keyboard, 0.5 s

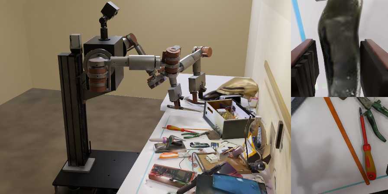R 314 664 1794, 8 100 -5, -54 1 -84, 72. L 221 813 2043, 19 98 -7, -39 1 -92, 28. Base. Camera 869, 0 34 94, 100 0 0

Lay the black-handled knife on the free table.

R> a93 f100 s2 k1 q11 l1 L> x28
